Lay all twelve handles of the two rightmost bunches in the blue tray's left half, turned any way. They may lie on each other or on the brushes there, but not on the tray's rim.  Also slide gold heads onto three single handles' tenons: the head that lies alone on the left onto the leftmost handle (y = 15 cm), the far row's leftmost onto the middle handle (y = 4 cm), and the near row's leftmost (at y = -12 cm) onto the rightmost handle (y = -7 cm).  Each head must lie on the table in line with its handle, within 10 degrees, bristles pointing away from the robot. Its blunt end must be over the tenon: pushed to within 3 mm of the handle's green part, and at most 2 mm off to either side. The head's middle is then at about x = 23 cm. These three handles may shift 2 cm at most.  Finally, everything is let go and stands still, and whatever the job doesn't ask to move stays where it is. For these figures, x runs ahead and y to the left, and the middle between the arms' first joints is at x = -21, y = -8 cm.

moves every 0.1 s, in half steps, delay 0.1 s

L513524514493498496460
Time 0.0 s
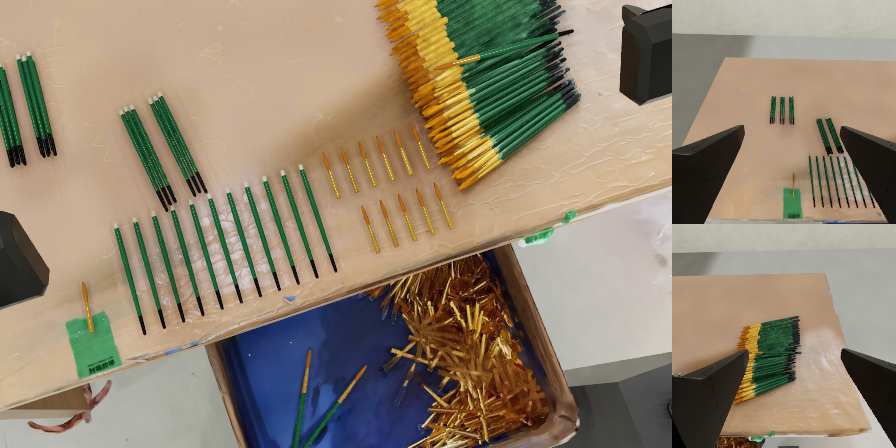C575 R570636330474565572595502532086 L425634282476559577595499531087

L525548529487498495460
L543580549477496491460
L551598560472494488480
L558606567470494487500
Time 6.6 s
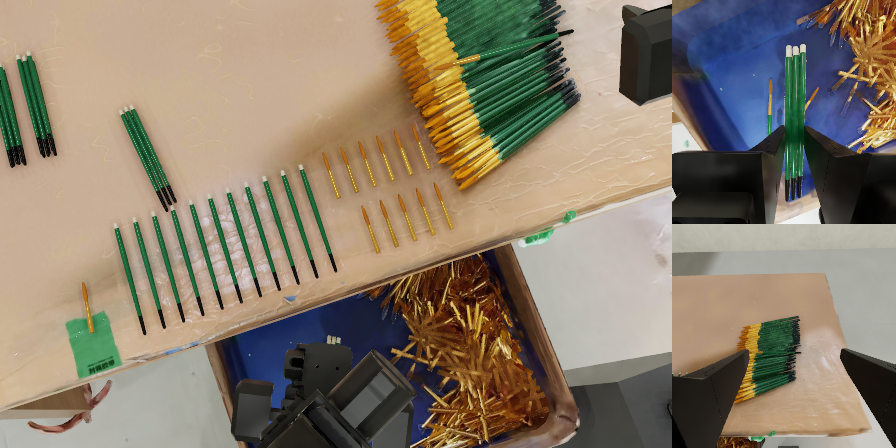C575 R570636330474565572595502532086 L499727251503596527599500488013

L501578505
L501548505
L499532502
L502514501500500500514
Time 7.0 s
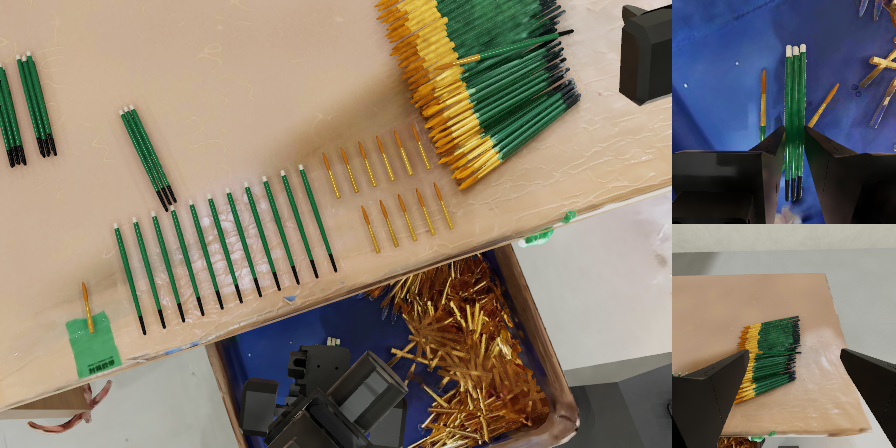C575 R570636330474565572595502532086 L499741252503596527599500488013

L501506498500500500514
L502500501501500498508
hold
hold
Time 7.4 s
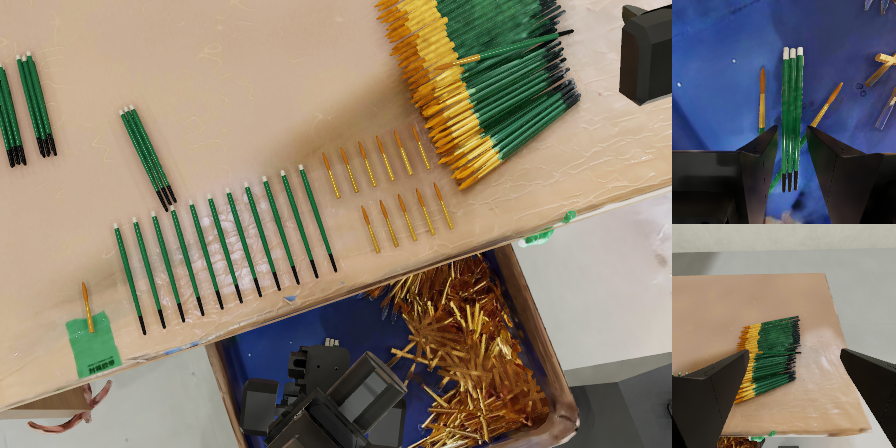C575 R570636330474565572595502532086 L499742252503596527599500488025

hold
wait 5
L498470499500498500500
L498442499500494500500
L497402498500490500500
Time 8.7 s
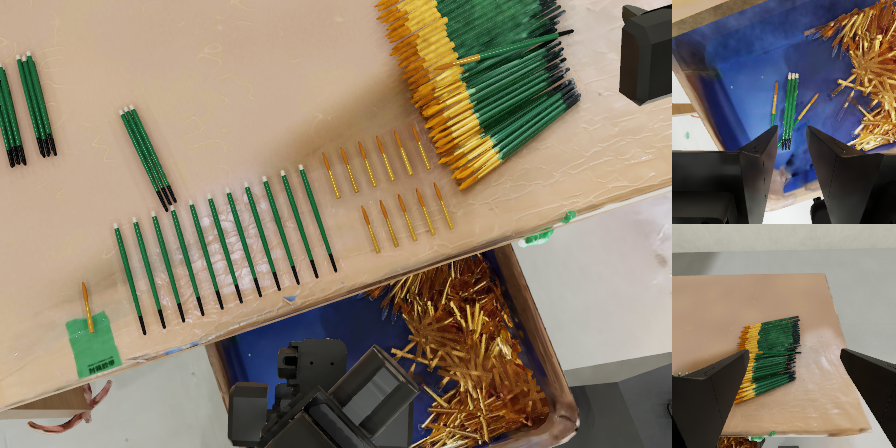C575 R570636330474565572595502532086 L498715252501596527600500497025

L457388549500480500500
L434428582502478501500
L424464599502478501500
L418490608500478500500
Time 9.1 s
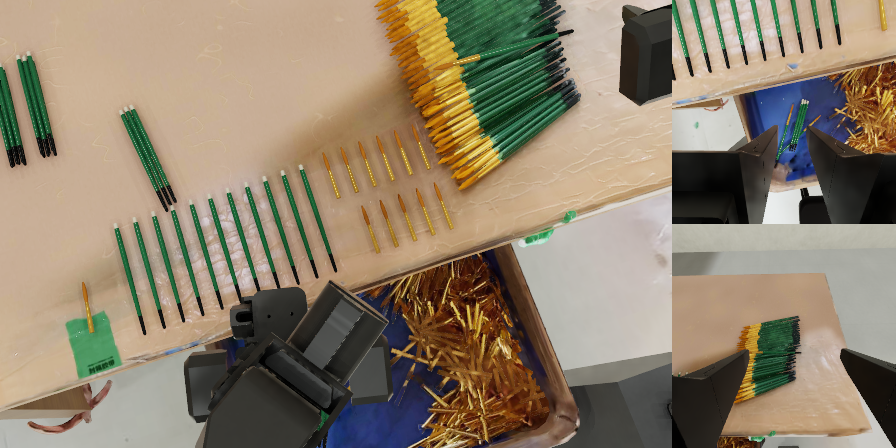C575 R570636330474565572595502532086 L488696264496596527599500512025

L420494609500480500500
L417496609500480500500
L417498609500480500500
L420498609500480500500
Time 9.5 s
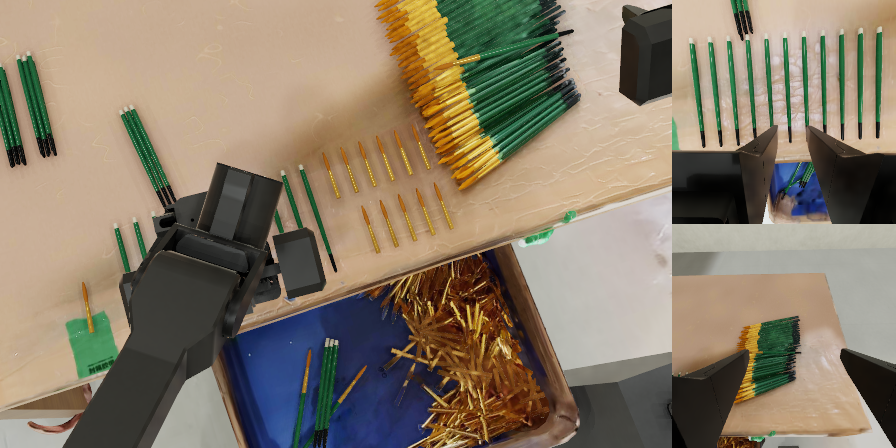C575 R570636330474565572595502532086 L472695285493596526596500527025

L419496610502480501500
L423498603500482500500
L428496595500482500500
L450500566500488500500
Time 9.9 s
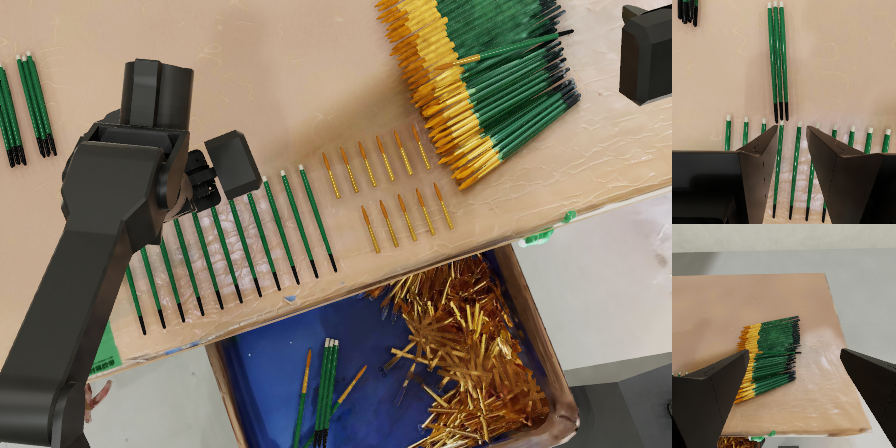C575 R570636330474565572595502532086 L456696307489596525592501539025

L468498544500492500500
L484502519
L494500506
hold
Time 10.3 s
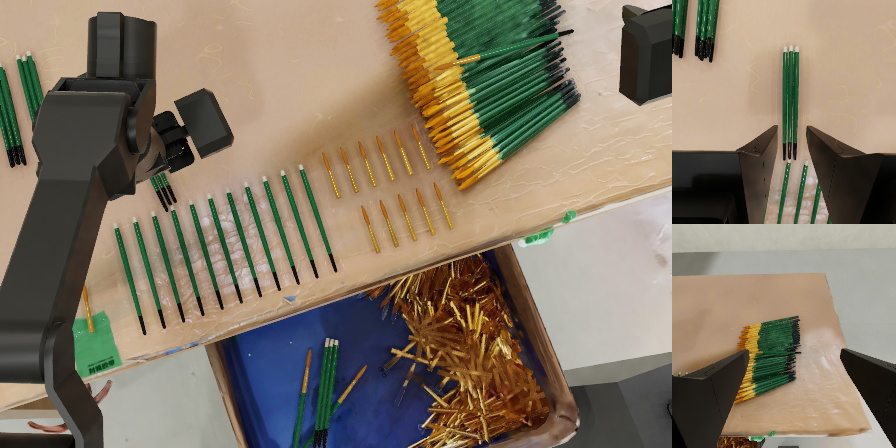C575 R570636330474565572595502532086 L450696314487596524590501544025

hold
hold
L496514511
L490530524
L490536522
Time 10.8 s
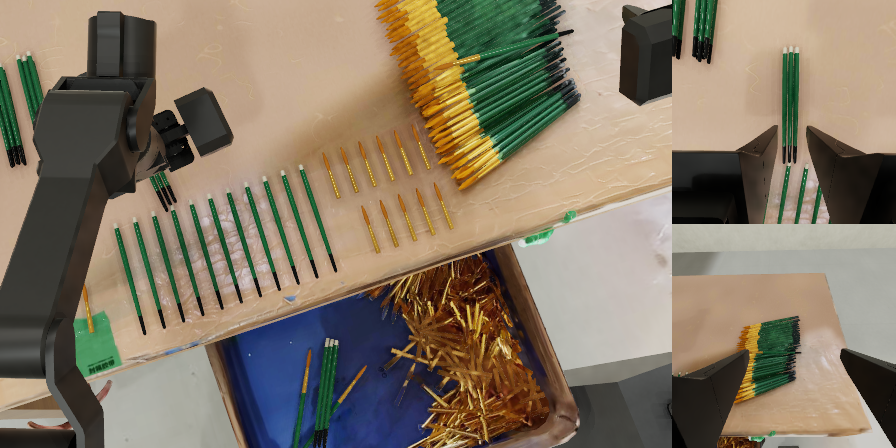C575 R570636330474565572595502532086 L450698316487596524590501544025

L492532514
L496524507
L500518504
L499512502
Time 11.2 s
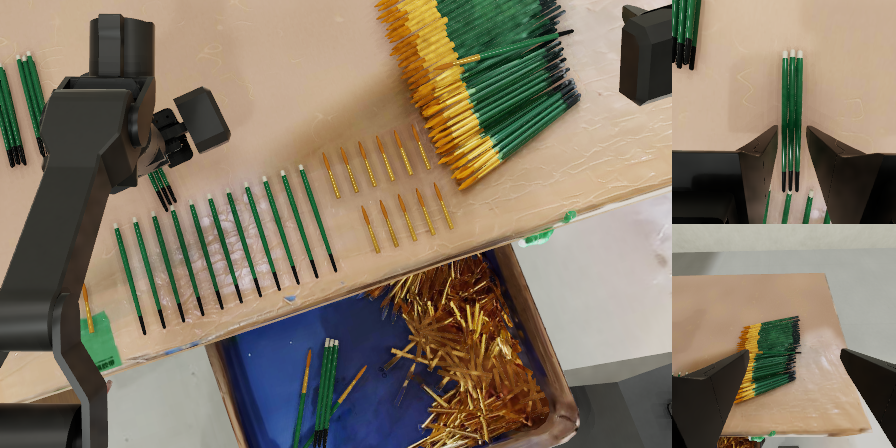C575 R570636330474565572595502532086 L448703318488596524590501544025

L500510500
L503506499500500500495
L500502500500500500495
L500500500500500500491
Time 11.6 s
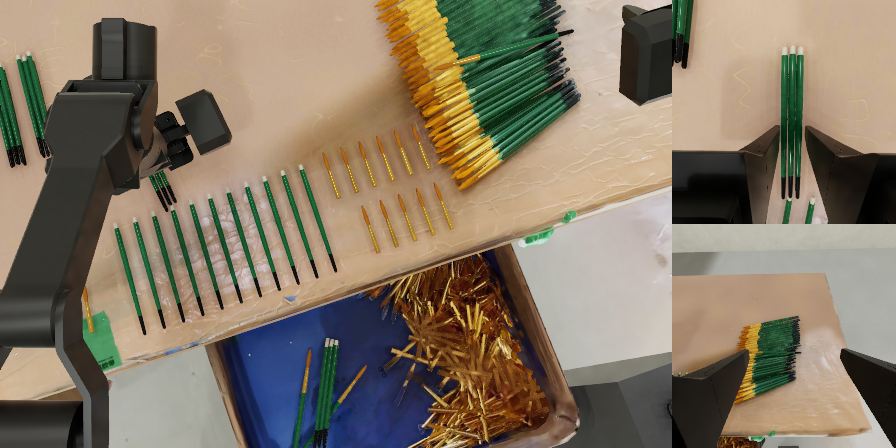C575 R570636330474565572595502532086 L448705318488596524590501544021

L499500502503500499491
L500500500501500498492
L500498500500500500493
L497498501500500500494
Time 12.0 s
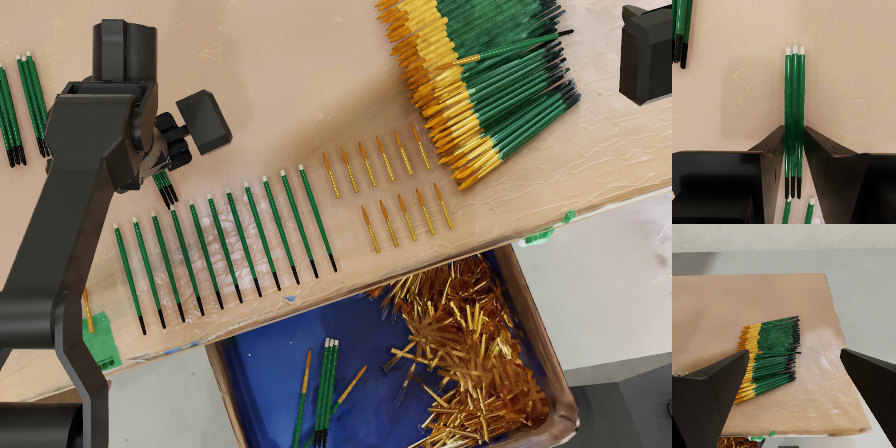C575 R570636330474565572595502532086 L449705318488596524590500544013

L500500500500500500495
L500500500500500500495
L500500500500500500506
L501486498
L501474498
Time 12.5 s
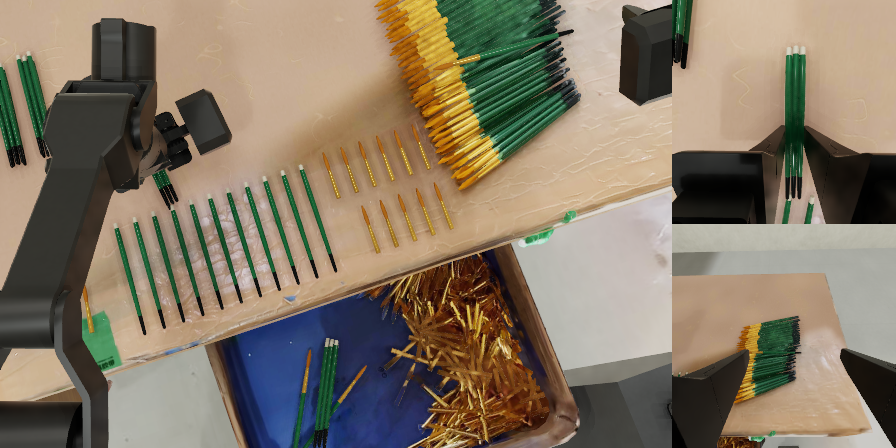C575 R570636330474565572595502532086 L449705318488596524590500544013

L507462488
L509458480
L507476483
L501492494
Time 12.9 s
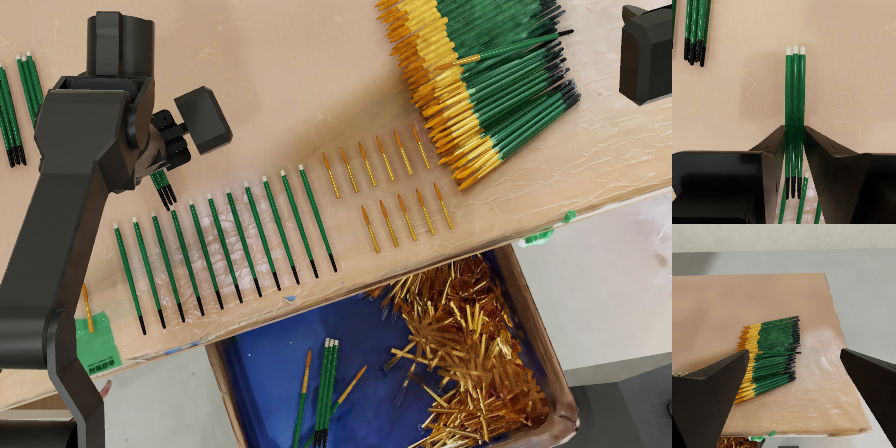C575 R570636330474565572595502532086 L450698316488596524590500543013

hold
hold
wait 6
L512500479500502500500
L523500458500504500500
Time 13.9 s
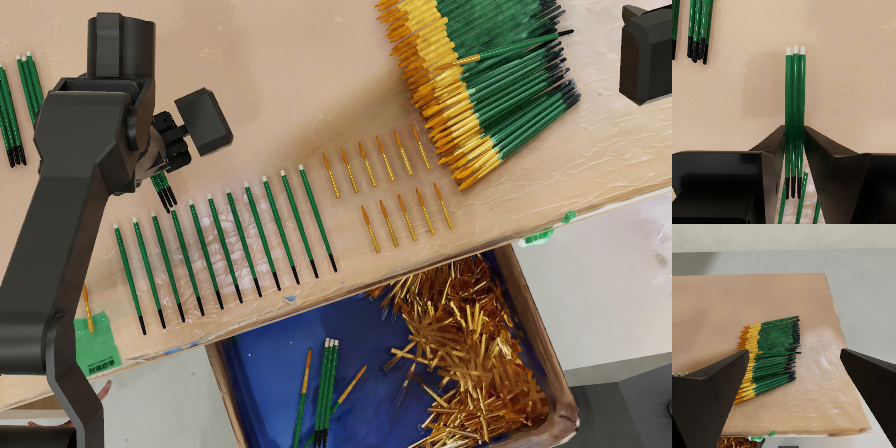C575 R570636330474565572595502532086 L450698315488596524590500543013

L542500425500508500500
L555500402500510500500
L561500388500510500500
L561500388498510499500
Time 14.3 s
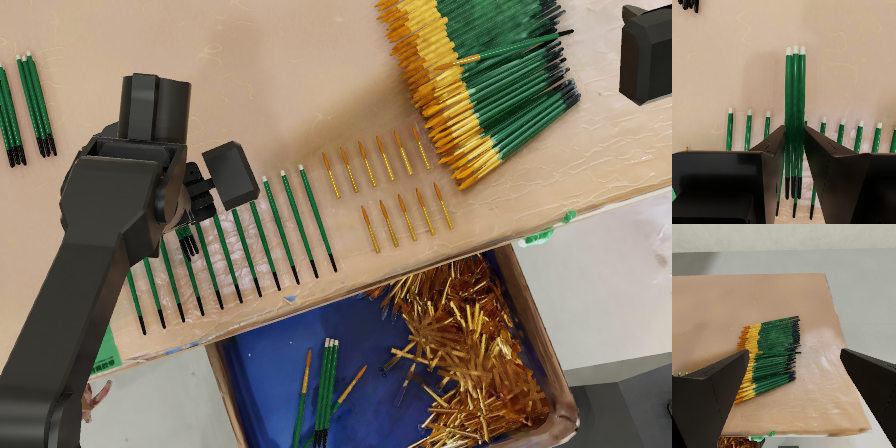C575 R570636330474565572595502532086 L459697299489596525592500539013

L561500388498510499500
L561500388500512500500
L561500385500512500500
L560500387500510500500
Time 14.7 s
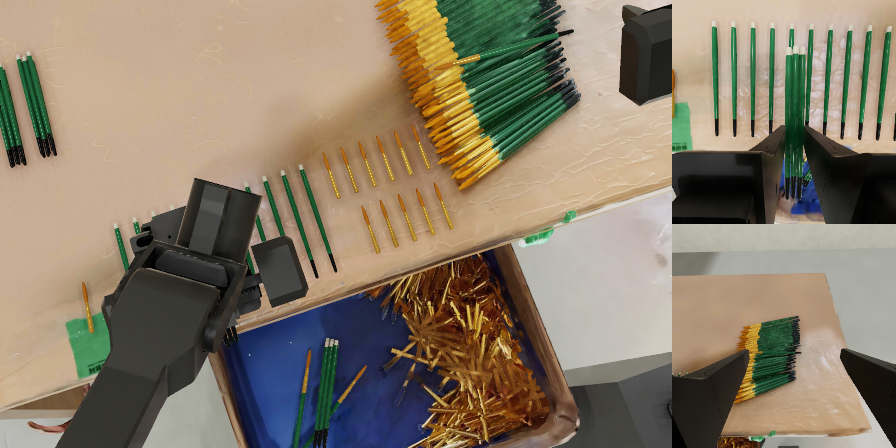C575 R570636330474565572595502532086 L471696277492596526595500531013

L561506388501510498500
L561512388500510500500
L550550407500508500500
L541582429500508500500
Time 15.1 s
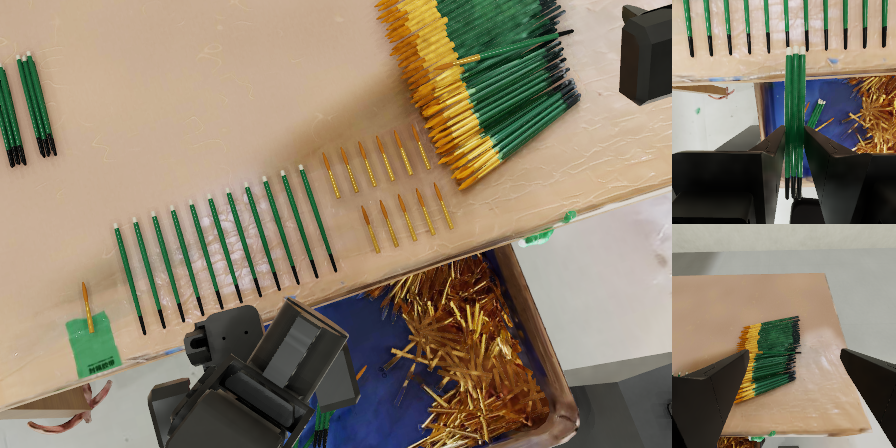C575 R570636330474565572595502532086 L483698254493596527597500525013

L521612464
L511624490
L501628505
L500624507
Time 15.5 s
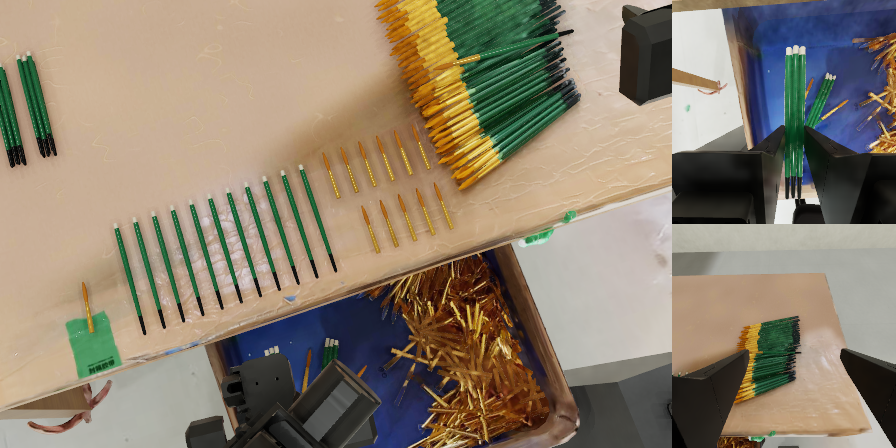C575 R570636330474565572595502532086 L487720248494596527597500522013

L499600506
L500576504
L501548503
L500532500
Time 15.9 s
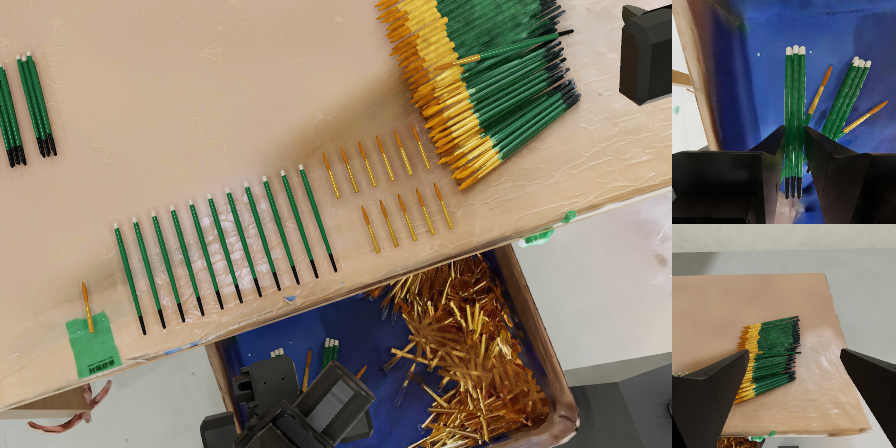C575 R570636330474565572595502532086 L487738249494596527597500522013

L502514501500500500514
L500506500500500500514
L500500500500500500509
hold
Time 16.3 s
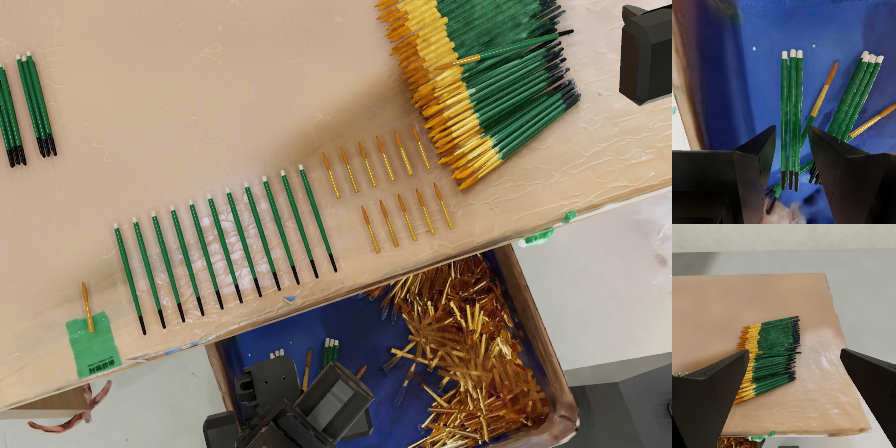C575 R570636330474565572595502532086 L487741249494596527597500522027

hold
hold
hold
hold
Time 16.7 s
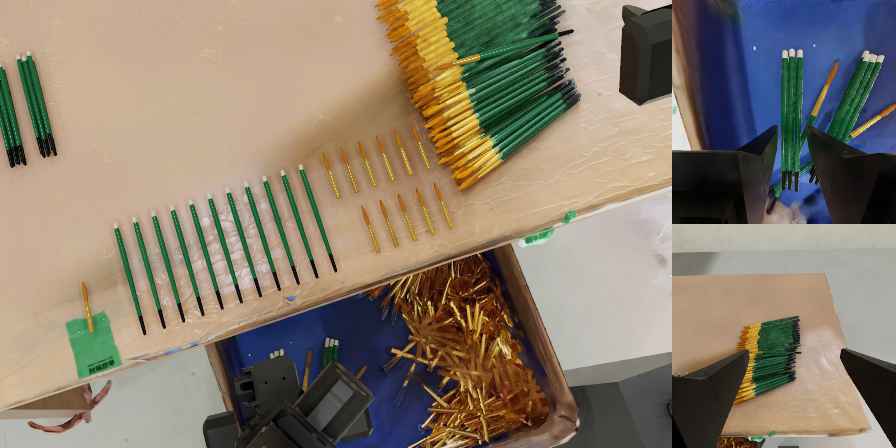C575 R570636330474565572595502532086 L487741249494596527597500522026

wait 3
L500472500
L500444500
L499406497
L499380497
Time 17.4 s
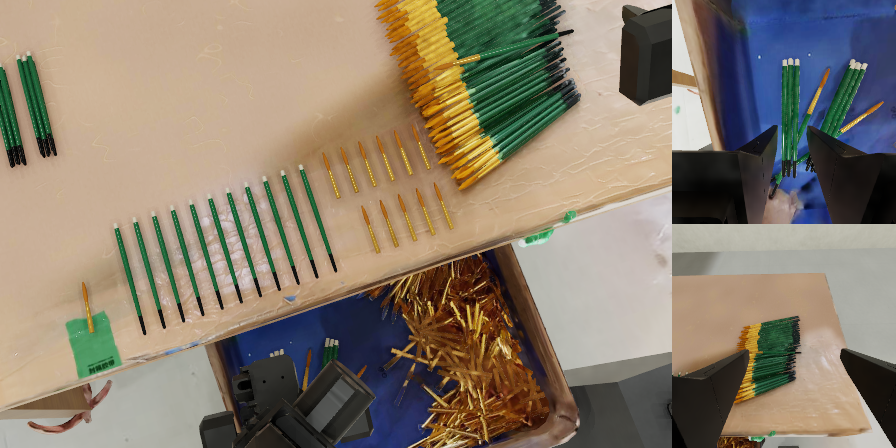C575 R570636330474565572595502532086 L487734249494596527597500522026

L502366501503498499500
L502366501
L519380532503496499495
L535394560502496501495
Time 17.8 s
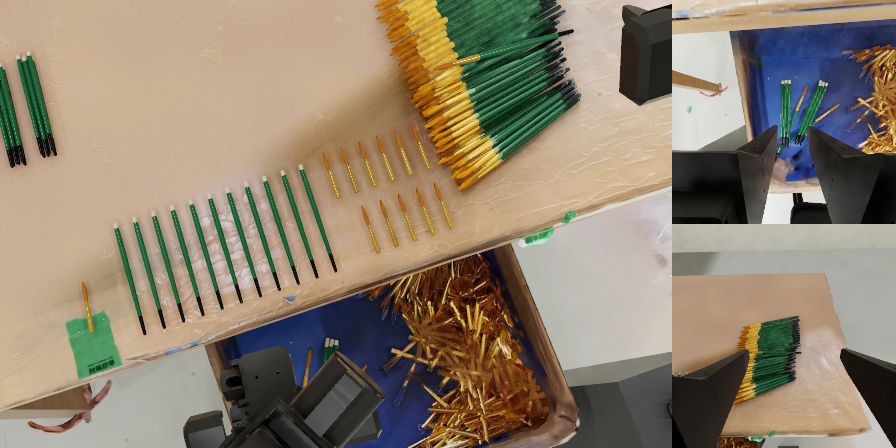C575 R570637330474565572595502532086 L488708250494596528597500523025

L553434591500494500491
L563470606500494500500
L567494616500494500500
L567500616
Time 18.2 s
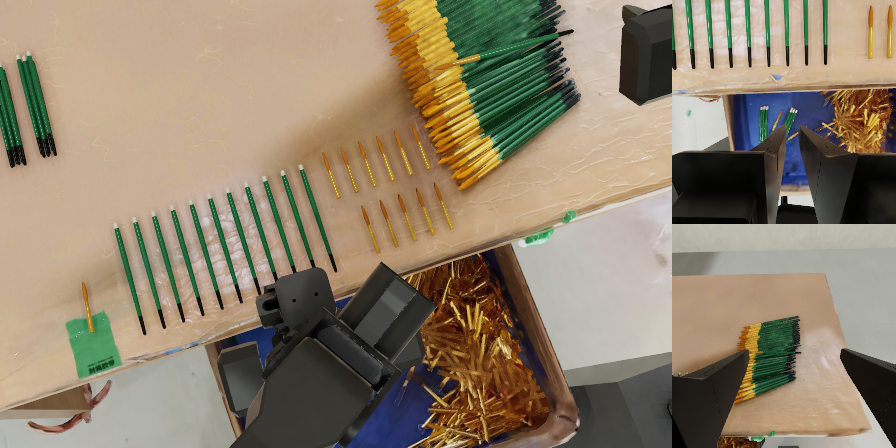C575 R570637330474565572595502532086 L499697268492596528596500527014

L564502609501496498500
L557504601500494500500
L542502571
L527502546
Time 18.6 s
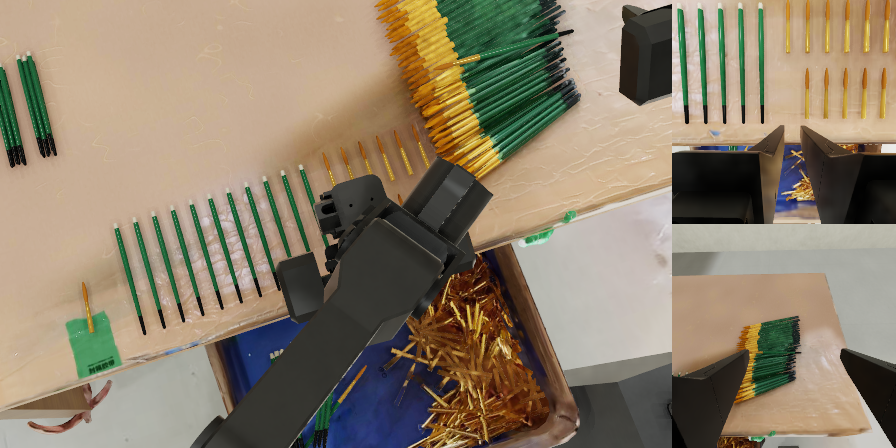C575 R570637330474565572595502532086 L511698289492596528595500530014

L511502520
L502500508
hold
hold
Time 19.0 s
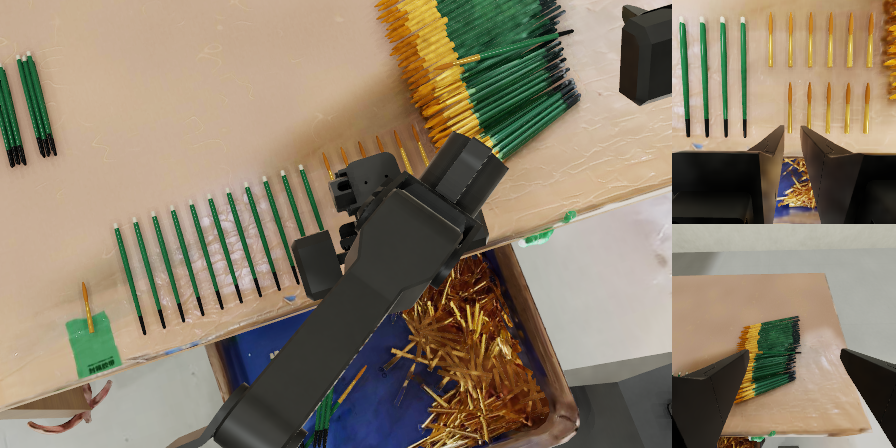C575 R570637330474565572595502532086 L513698293491596527595500530014

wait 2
L498516508
L495534516499498502500
L495534513
L499524506
L499514502
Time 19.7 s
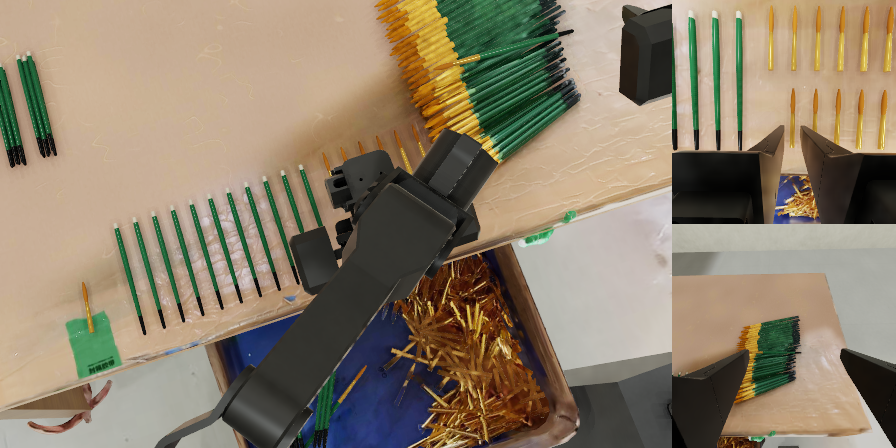C575 R570637330474565572595502532086 L512704295490596527595501532014

L500512500
L500508500500500500495
L501502503500500500495
L500500500500500500495
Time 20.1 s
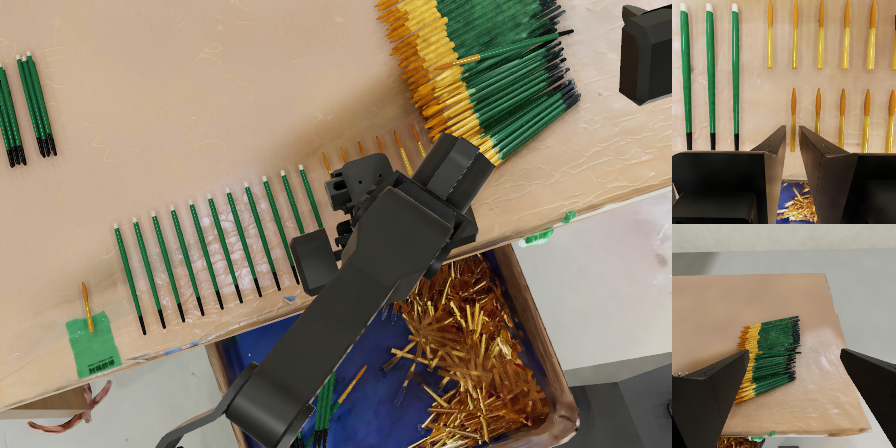C575 R570637330474565572595502532086 L512705295490596527595501532009

L501500498501500498495
L501502498500500500495
hold
hold
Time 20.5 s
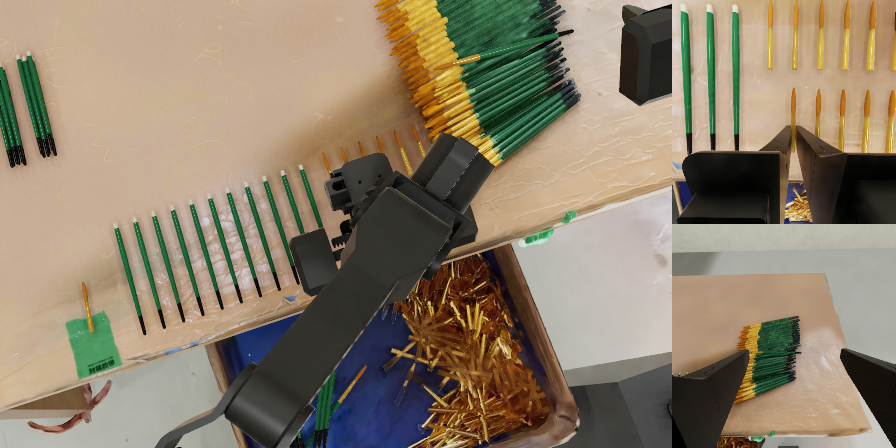C575 R570637330474565572595502532086 L512705296490596527595501532003

hold
L500488500500500500506
L498476499
L494462506
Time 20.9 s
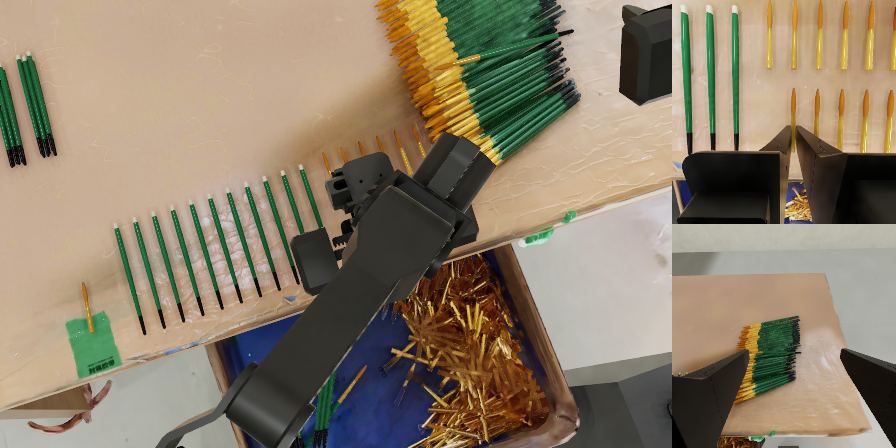C575 R570637330474565572595502532086 L512704295490596527595501531002

L490456513
L492470509
L498488503
hold
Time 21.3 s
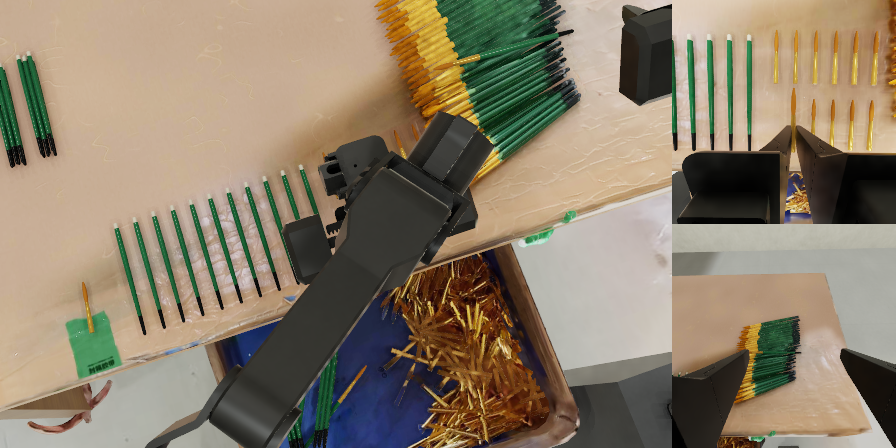C575 R570637330474565572595502532086 L511698297490596527595501532002

hold
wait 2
L483498520
L471498538
L445500565
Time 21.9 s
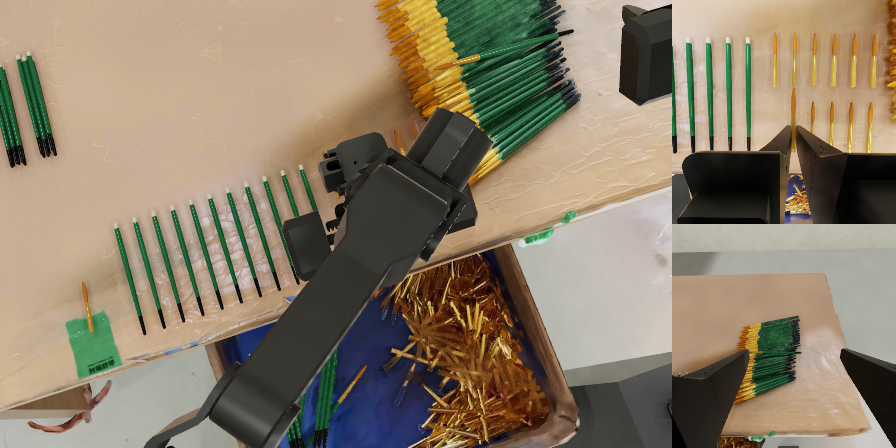C575 R570637330474565572595502532086 L509698299490596527595501531002

L432502581
L425502588
L425502588
L446512564
